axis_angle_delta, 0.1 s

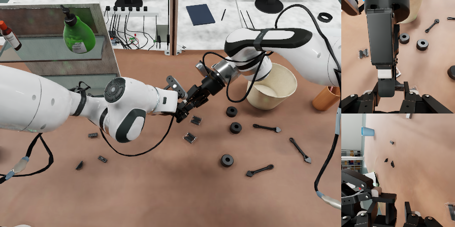R 474 -45 187, -45 74 -49, 25 -43 -87, 48. L 466 -41 185, 33 -55 -77, -86 -51 -1, 40. Camera 14 2 887, 53 0 -85, 2 -100 1

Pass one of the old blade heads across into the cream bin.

right position: -0.5 -0.3 -0.1; rotation: -0.49 -0.05 -0.87 0.3
left position: 0.0 0.0 0.0; gripper: 0.0
